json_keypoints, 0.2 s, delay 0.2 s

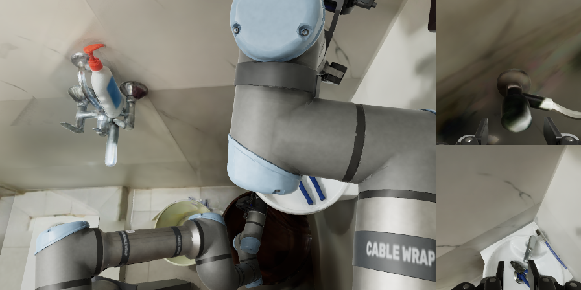R 532 -164 438, 47 -15 -87, -31 -95 0, 28. L 564 -111 -438, 98 -6 -17, 11 -54 83, 61. Camera 190 -133 904, 34 18 -92, 20 -97 -12
{"right": {"points": [475.0, -145.4, 541.9, 539.0, -141.1, 437.6, 524.2, -186.4, 437.6]}, "left": {"points": [446.4, -104.1, -417.1, 569.1, -132.9, -403.8, 559.8, -89.1, -471.6]}}

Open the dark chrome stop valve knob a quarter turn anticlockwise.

{"right": {"points": [475.1, -145.5, 541.7, 539.1, -140.9, 437.5, 524.2, -186.8, 437.5]}, "left": {"points": [440.3, -104.2, -415.0, 563.0, -132.8, -401.3, 553.7, -89.2, -469.4]}}
